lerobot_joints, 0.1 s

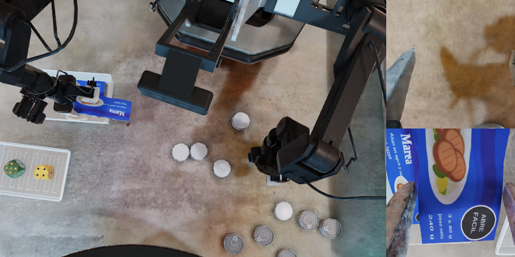R joints -9 103 -56 -8 14 -112, 312 -354 176, 1 14 -99, 96 26 5, 69. L joints -13 128 -46 -62 19 -25, 297 267 79, 29 11 -95, 37 -93 0, 84. Camera 434 66 1144, -16 -5 -99, -32 95 0
{"right_j1.pos": -9.2, "right_j2.pos": 102.8, "right_j3.pos": -56.0, "right_j4.pos": -8.1, "right_j5.pos": 14.3, "right_j6.pos": -111.8, "right_grip.pos": 69, "left_j1.pos": -12.8, "left_j2.pos": 128.5, "left_j3.pos": -45.5, "left_j4.pos": -61.7, "left_j5.pos": 18.7, "left_j6.pos": -24.7, "left_grip.pos": 83}

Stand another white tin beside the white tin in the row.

{"right_j1.pos": -16.8, "right_j2.pos": 107.4, "right_j3.pos": -60.7, "right_j4.pos": -2.7, "right_j5.pos": 21.7, "right_j6.pos": -116.9, "right_grip.pos": 31, "left_j1.pos": -16.5, "left_j2.pos": 132.1, "left_j3.pos": -40.9, "left_j4.pos": -69.4, "left_j5.pos": 20.2, "left_j6.pos": -21.2, "left_grip.pos": 84}
